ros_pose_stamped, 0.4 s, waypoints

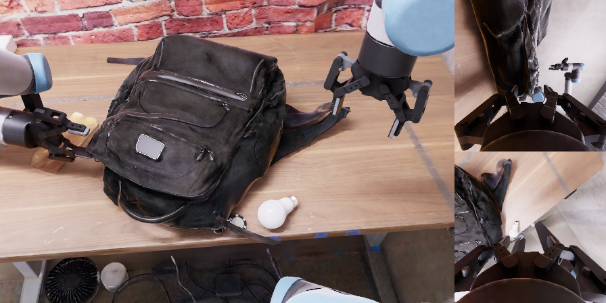R 325 -248 288, -4 1 -100, -65 -76 2, 85. L 479 247 126, -29 -95 -8, -2 -8 100, 61. Camera -103 24 727, 66 -8 -75, -11 -99 1
right_pose: {position: {x: 0.3252, y: -0.2483, z: 0.2883}, orientation: {x: 0.939, y: -0.344, z: -0.020, w: 0.003}}
right_gripper: {position: 0.0850}
left_pose: {position: {x: 0.4789, y: 0.2475, z: 0.1259}, orientation: {x: 0.727, y: -0.107, z: -0.104, w: 0.670}}
left_gripper: {position: 0.0609}

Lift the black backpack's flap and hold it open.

right_pose: {position: {x: 0.3251, y: -0.2483, z: 0.2882}, orientation: {x: 0.939, y: -0.344, z: -0.020, w: 0.003}}
left_pose: {position: {x: 0.4771, y: 0.2364, z: 0.1461}, orientation: {x: 0.737, y: -0.071, z: -0.143, w: 0.656}}
left_gripper: {position: 0.0322}
